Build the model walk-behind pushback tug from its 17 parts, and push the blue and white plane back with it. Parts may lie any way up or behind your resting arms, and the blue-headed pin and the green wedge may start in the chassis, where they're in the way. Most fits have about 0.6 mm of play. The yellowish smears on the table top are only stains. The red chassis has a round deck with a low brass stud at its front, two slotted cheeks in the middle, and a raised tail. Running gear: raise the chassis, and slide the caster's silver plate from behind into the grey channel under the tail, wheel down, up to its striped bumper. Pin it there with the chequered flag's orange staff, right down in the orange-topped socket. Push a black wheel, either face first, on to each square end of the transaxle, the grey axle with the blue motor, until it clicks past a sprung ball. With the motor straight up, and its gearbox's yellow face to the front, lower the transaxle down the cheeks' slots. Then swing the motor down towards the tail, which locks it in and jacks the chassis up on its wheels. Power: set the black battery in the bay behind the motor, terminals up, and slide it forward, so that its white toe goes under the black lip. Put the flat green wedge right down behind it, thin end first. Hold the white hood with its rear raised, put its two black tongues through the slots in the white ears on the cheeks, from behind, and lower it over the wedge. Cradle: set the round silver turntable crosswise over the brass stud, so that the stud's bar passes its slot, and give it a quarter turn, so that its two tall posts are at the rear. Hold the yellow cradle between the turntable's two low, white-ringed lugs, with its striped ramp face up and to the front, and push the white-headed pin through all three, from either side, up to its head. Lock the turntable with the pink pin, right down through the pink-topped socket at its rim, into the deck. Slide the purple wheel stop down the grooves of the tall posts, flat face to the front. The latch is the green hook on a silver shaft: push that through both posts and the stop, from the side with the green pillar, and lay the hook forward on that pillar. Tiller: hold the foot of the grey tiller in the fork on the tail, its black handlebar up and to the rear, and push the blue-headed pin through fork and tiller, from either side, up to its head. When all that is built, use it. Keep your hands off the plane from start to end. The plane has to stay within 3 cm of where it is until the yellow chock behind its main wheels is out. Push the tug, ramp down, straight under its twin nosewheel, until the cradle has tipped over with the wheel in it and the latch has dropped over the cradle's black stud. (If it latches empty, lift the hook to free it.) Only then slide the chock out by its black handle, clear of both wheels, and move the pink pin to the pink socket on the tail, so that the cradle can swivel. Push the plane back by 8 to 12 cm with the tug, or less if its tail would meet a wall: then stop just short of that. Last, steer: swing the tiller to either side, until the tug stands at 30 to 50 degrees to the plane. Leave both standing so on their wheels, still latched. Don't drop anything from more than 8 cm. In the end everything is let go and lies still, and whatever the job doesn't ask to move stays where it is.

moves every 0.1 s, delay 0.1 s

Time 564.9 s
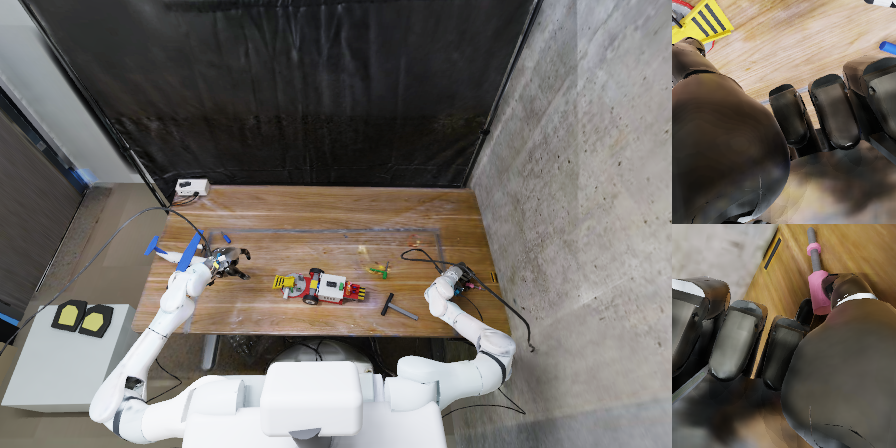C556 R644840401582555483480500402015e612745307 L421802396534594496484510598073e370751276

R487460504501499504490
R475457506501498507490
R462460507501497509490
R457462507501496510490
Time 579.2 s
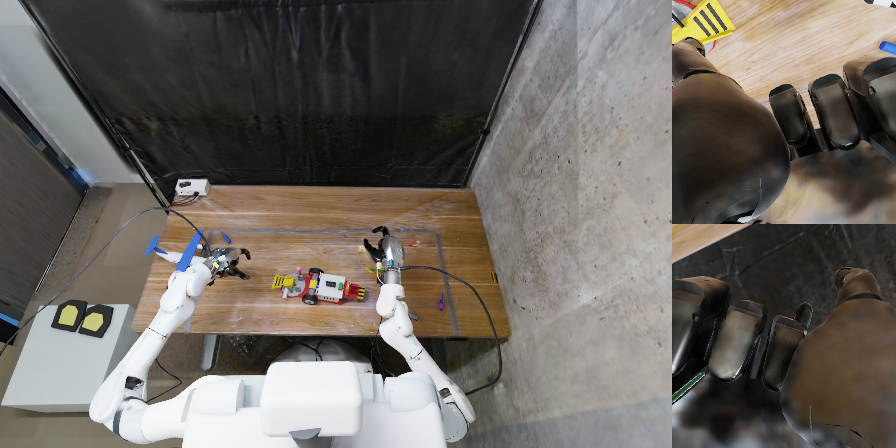C556 R537772416448549571430523433032e588783277 L421802396534594496484510598074e370751276

R522507497499507501500
R523508496499507501500
R529509494499509501500
R536513493499512501500
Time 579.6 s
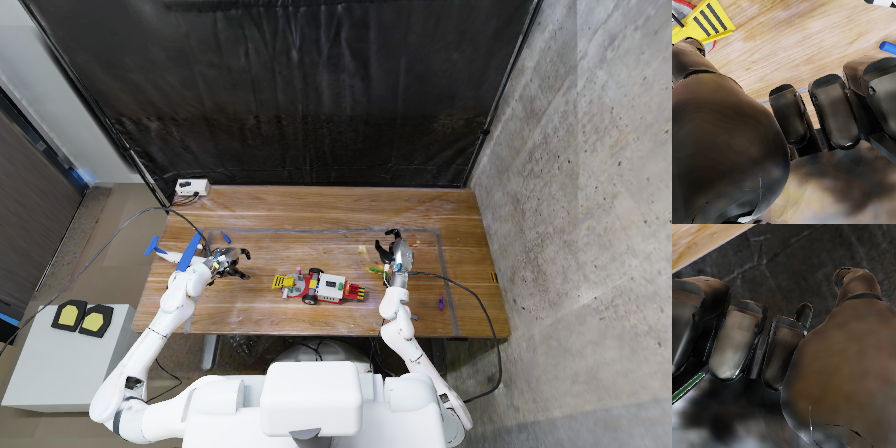C556 R548774415457548576422522442032e586784273 L421802396534594496484510598074e370751276

R522509495499507500500e489505489
R521511494499507500500e488505489
R528513491499509501500
R535517489498511501500
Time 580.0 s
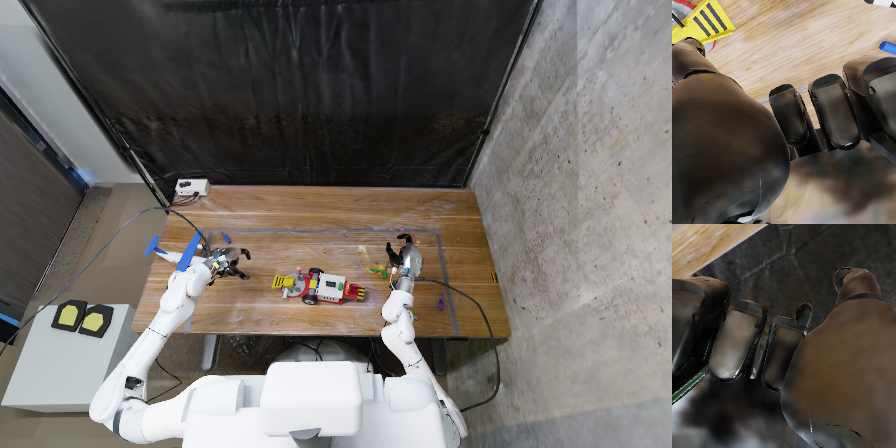C556 R558777413466548581415521452032e582786269 L421802396534594496484510598074e370751276

R522512493498507500500
R521511492498507500500
R526513489499510499500
R533517486498512499500
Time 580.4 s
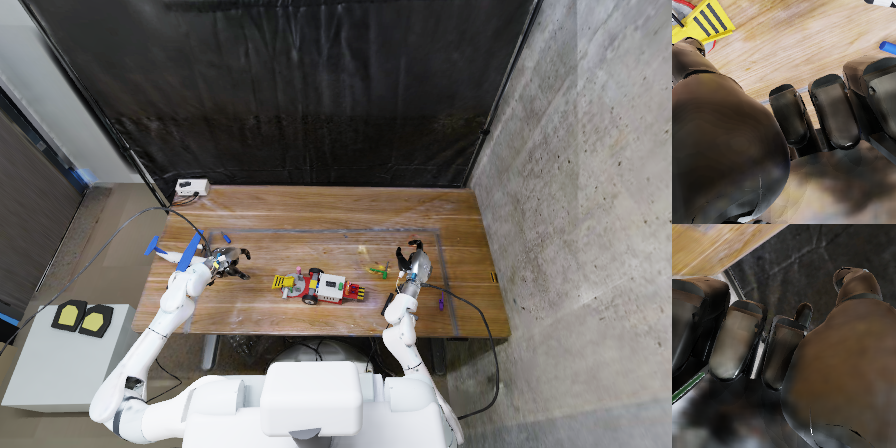C556 R569781410476549584410521462032e579787265 L421802396534594496484510598074e370751276

R519514491498507500500
R519513490498506500500
R524515487498509499500
R531519483497511499500
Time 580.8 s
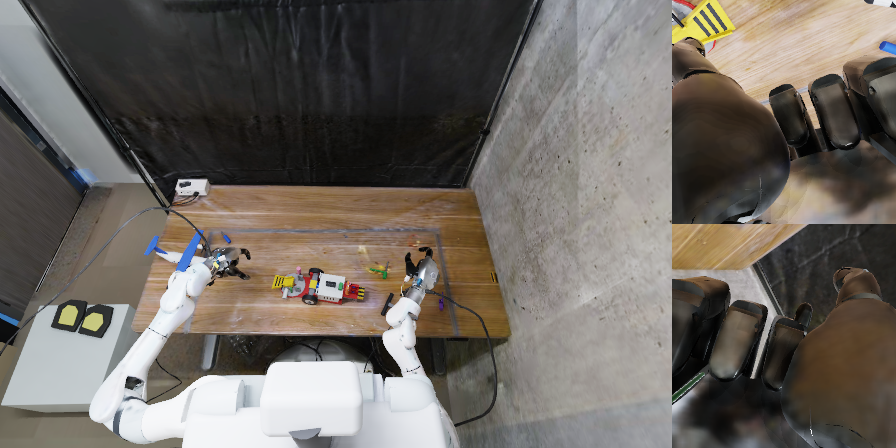C556 R579785406486551585406521472032e576788262 L421802396534594496484510598074e370751276

R518514489498506500500
R518514488498507499500e488502492
R522517484497509499500e485503492
R526523480496511499500
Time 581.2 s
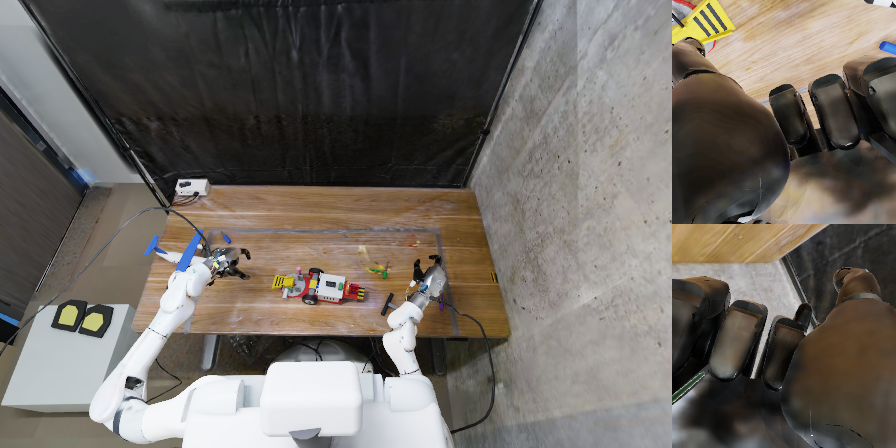C556 R588790402497553585404522483032e572788260 L421802396534594496484510598074e370751276

R516515487498507499500
R514516487497506499500
R518519482497508499500
R523525477496510498500
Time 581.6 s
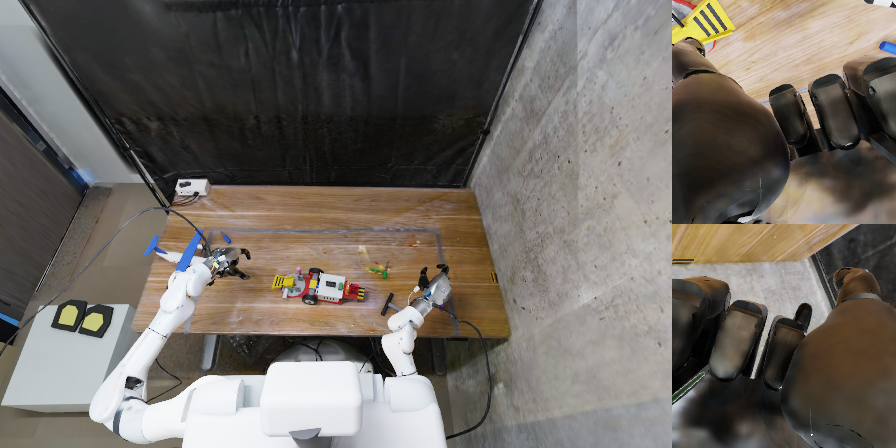C556 R595797396507556583403523493032e568789257 L421802396534594496484510598074e370751276

R514518485497507499500
R510519486496506499500
R511522482496508498500
R512528480495509498500
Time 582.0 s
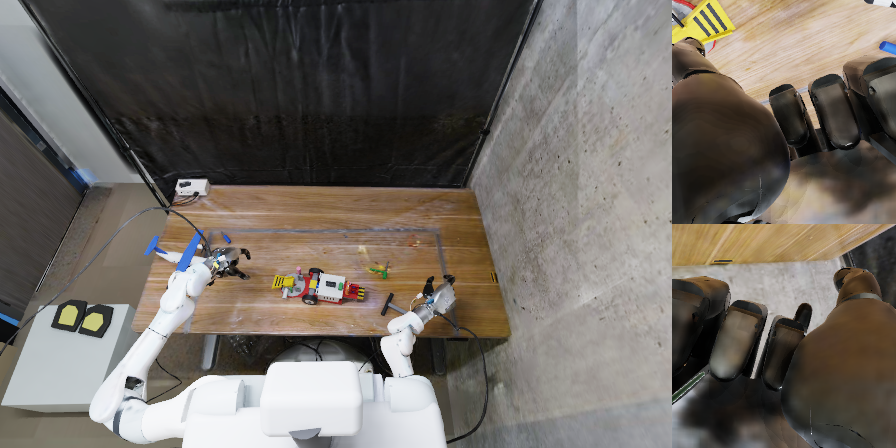C556 R602804390517559579403525503032e564790256 L421802396534594496484510598074e370751276

R506533480494508499500
R501532482494507498500
R498530485495506498500e474502500
R498519491497504500500e478502500
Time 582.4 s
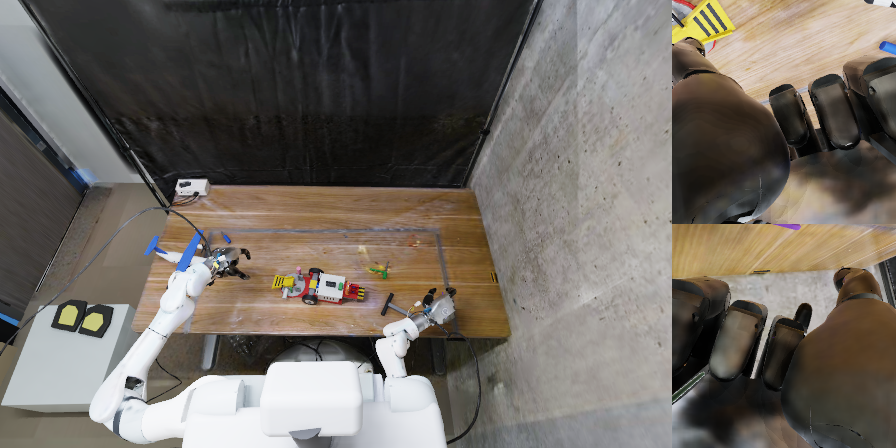C556 R605815382528563572405529511032e558791255 L421802396534594496484510598074e370751276

R497517493498503501500
R498514493498503499500
R498515493497503499500
R497512495498502500500
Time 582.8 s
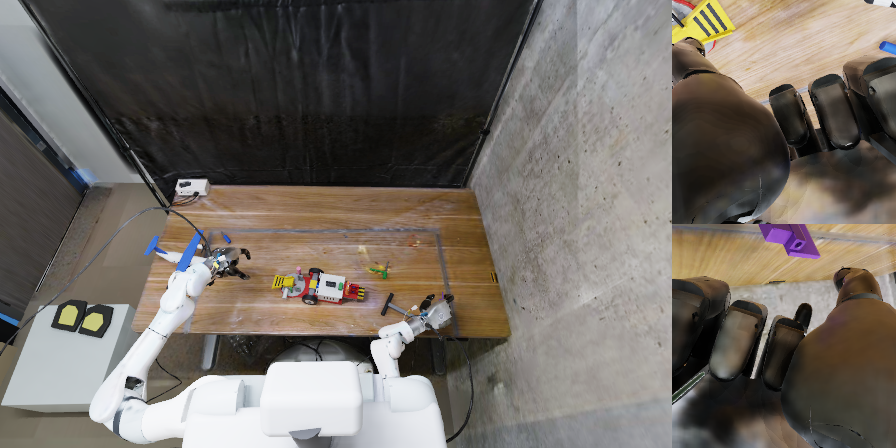C556 R604821379532565569406530515032e551791255 L421802396534594496484510598074e370751276

R498509497498502500500e485500502
R498508497e484500502
R498508497499502500500
R499508496
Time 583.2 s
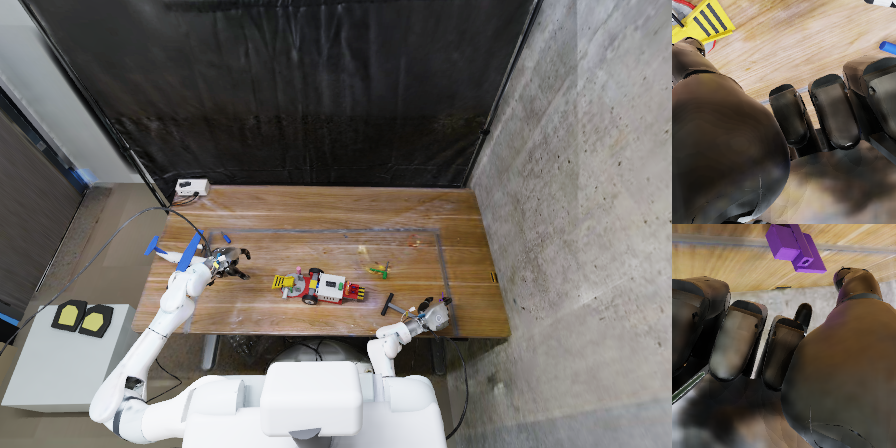C556 R604824378534566567406531516032e547791256 L421802396534594496484510598074e370751276

R499505498e499500501 Le500500499
R500505497499501500500
R500504498
R499503499
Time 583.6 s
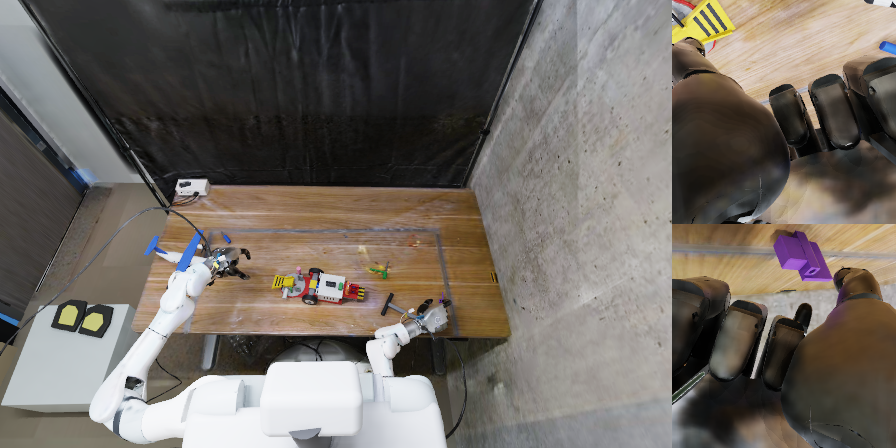C556 R604826377535567566407532518032e546791256 L421802396534594496484510598074e370751276

hold
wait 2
R506509494500499500491
R512516489500498500491
R516520483498498500500
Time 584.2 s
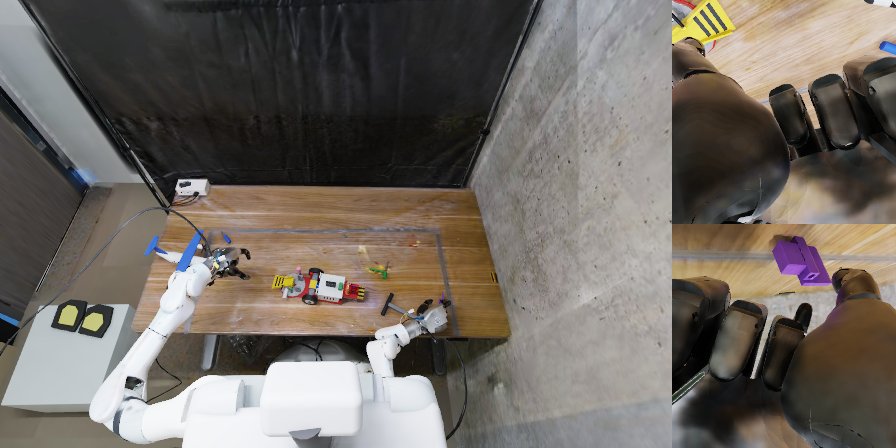C556 R604828377534566567406531517028e546791255 L421802396534594496484510598074e370751276

R511513487
R508511495e496499497
R507511501e494501502
R507512501
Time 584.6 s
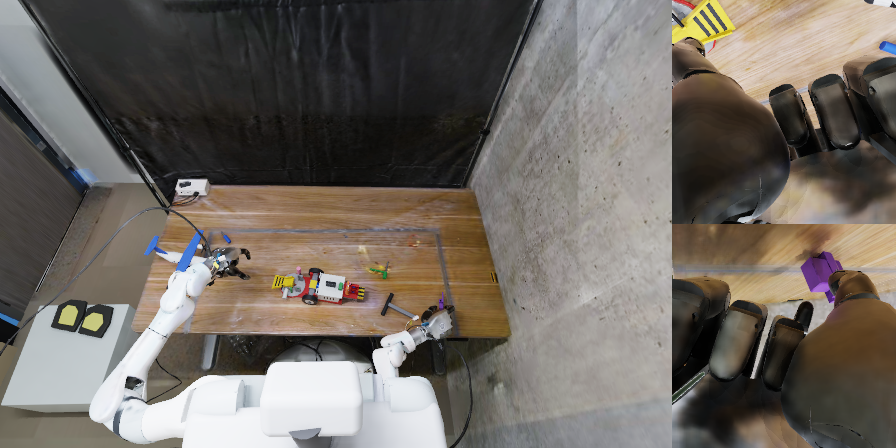C556 R608834373533567566406531515025e547790252 L421802396534594496484510598074e370751276

R506507502500500500500
R504505504
R504504505
R504504505
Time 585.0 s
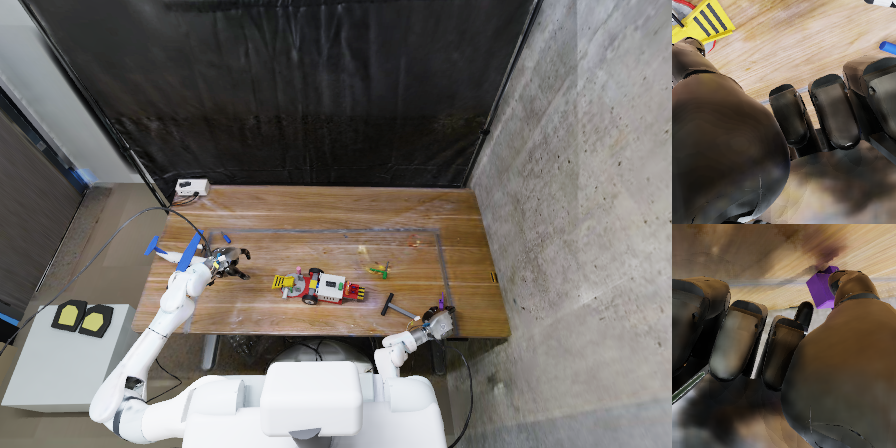C556 R610837374533568566406531515025e547791254 L421802396534594496484510598074e370751276

R504504505
R503504505
R502501503
R501499502
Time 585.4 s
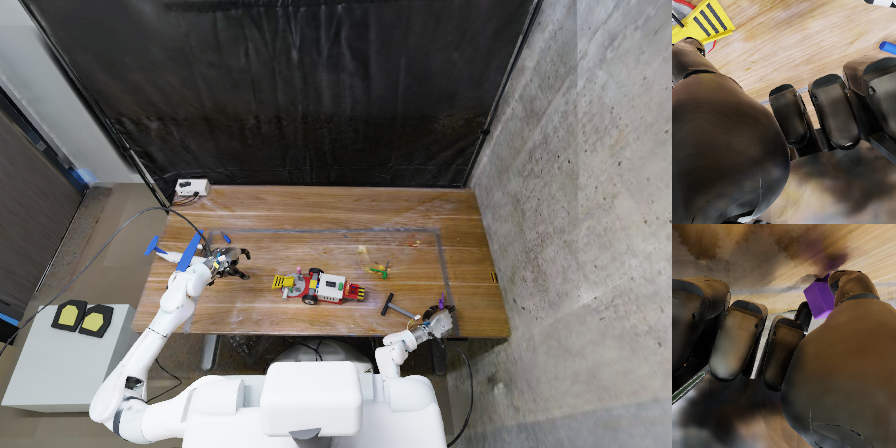C556 R611839376533568566406531515025e548791256 L421802396534594496484510598074e370751276

hold
hold
hold
R501500500500500500475
R501500500500500500475
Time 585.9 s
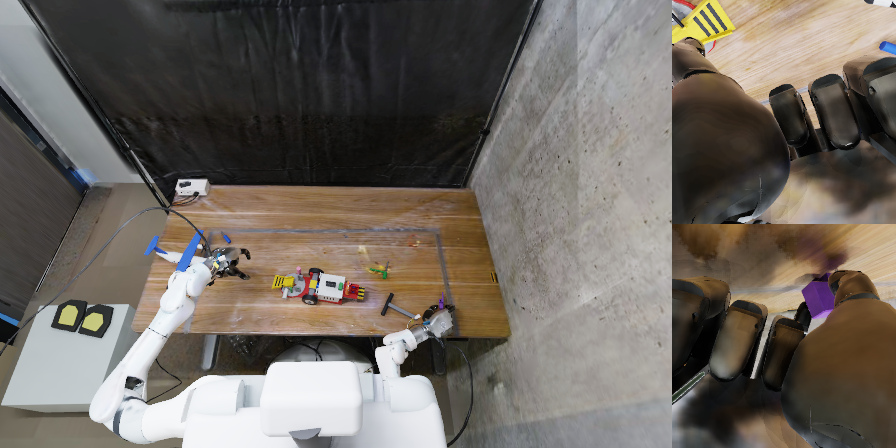C556 R611838376533567566406531515018e548791256 L421802396534594496484510598074e370751276

R501500500500500500491
R500500500500500500491
R500500500500500500491
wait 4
R500489500 L510503489503503499500
R500479500 L520505478506506498500
R499472502 L525509471505506498500
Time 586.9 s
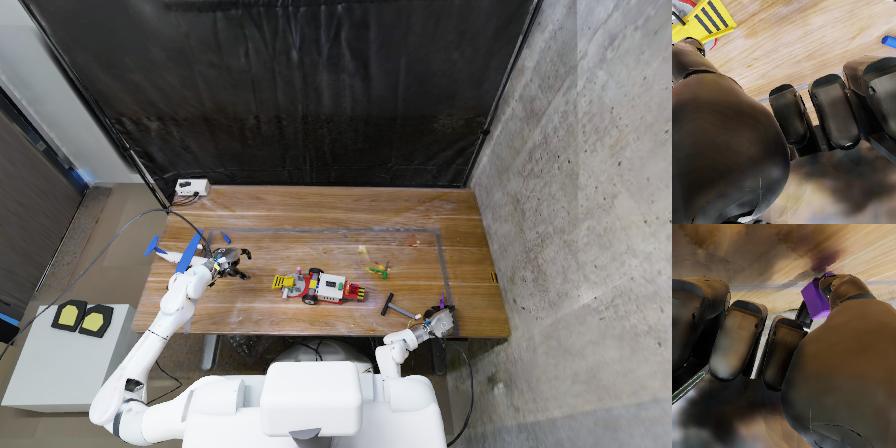C556 R612836376533568566406531515012e548791256 L424801395534594499486506599074e370752274

R495470507503496497491 L524510470504506498500
R492468512505493495491 L525509470505507497500
R492470513505493494491 L524509470505506497500
R491471515506492494491 L524510470505506497500
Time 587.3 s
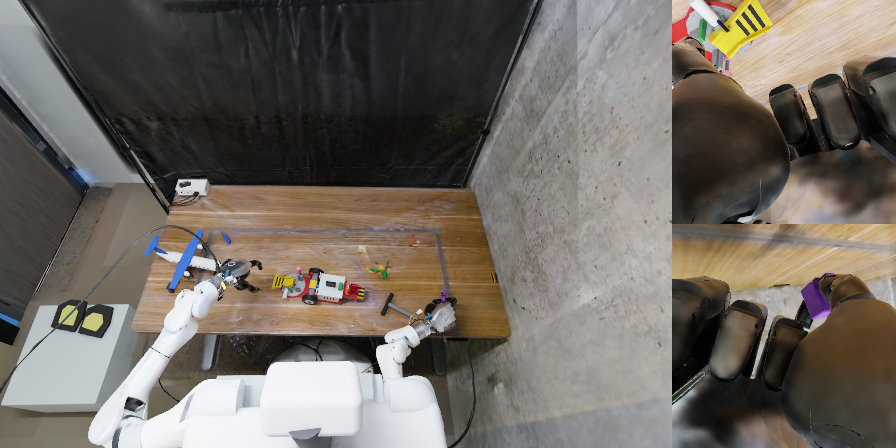C556 R610825380532563570407534511012e551790253 L434804385537593503495498600074e372754263

R490470518507491493491 L526509470505507497500
R491471516506492492491e508499496 L524509470504506497500
R490471517506491492491e507499498 L524508471505506497500
R489472518507491492491 L525508470505506497500
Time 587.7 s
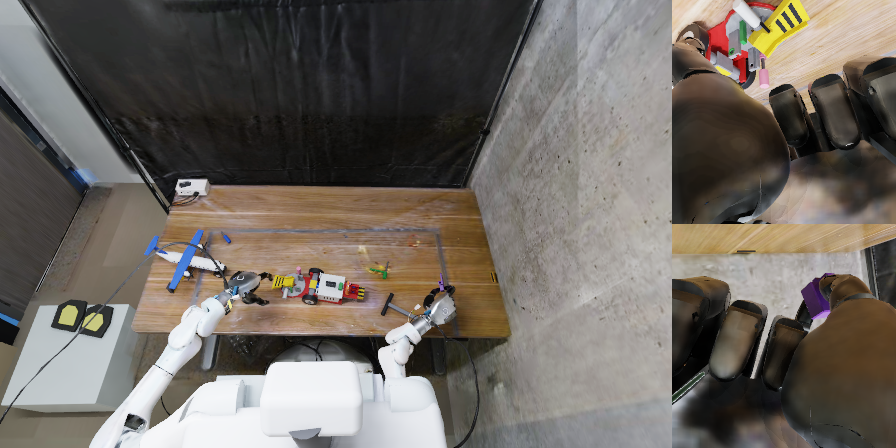C556 R606813387528553580409542504012e555790252 L443806375540591508504490599074e375755254

R492473516507492492491 L525509470504506497500
R489474516506491493491 L526510470504506497500
R486472518506491493491 L526509470505507497500
R484472518506491493491 L526509469505507497500
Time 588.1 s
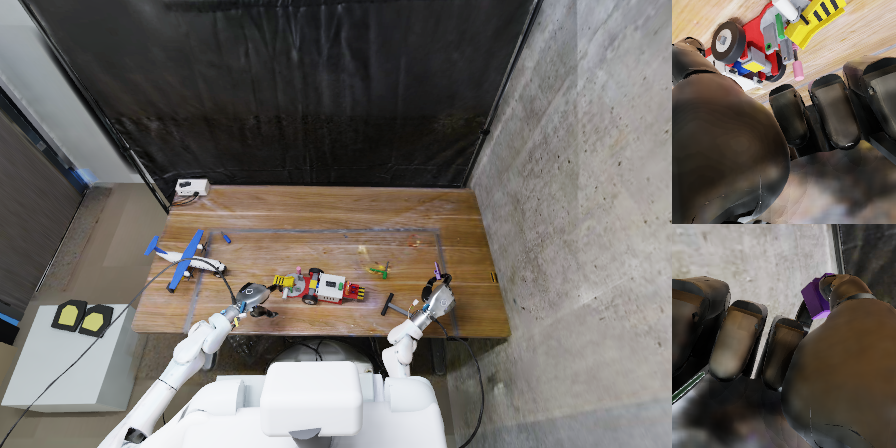C556 R601802393523543587414551497012e559790252 L453809365543589512512481597074e377755247

R478475517506490495491 L525509470504506497500
R474478515506490496491 L525508470504506497500
R472479515505490496491 L526508470504507497500
R482487510503493497491 L517506480502504497500
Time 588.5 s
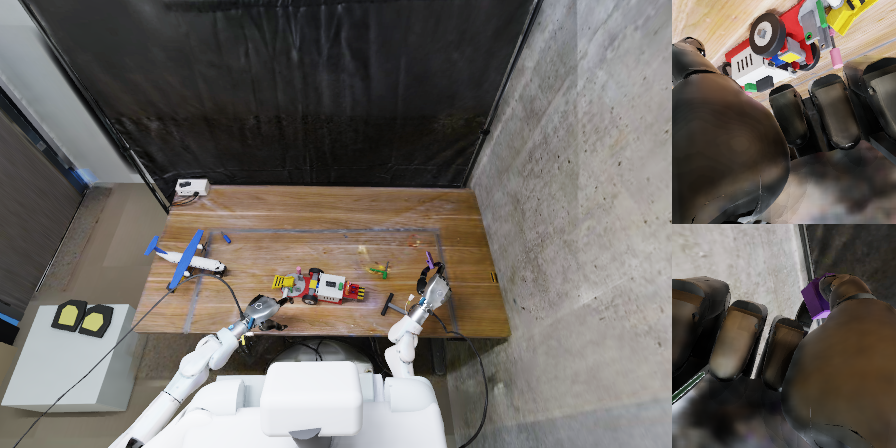C556 R592793400513534593418557490012e564789253 L462811355547587516520472594074e379755241

R481487509503493498491e500501502 L516506481502504497500
R475484511504492498491e500501504 L519507478504505498500
R471481513505491497491 L525508471504506497500
R481487509503493498491 L516506480502504498500
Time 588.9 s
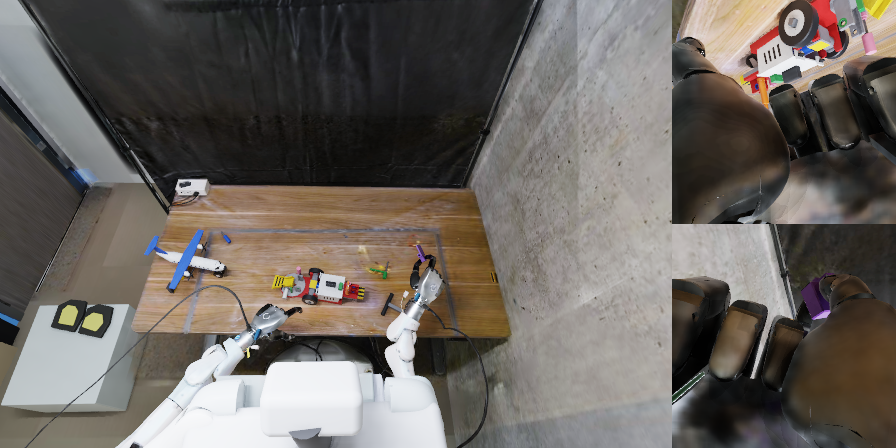C556 R583787404504529596421560485012e565789255 L470813347550585518526466590074e380755239

R480488508503493498491 L507504490
R473487509504491498491 L500502498
R466483511504489497491 L500501499
R479489507503494498491
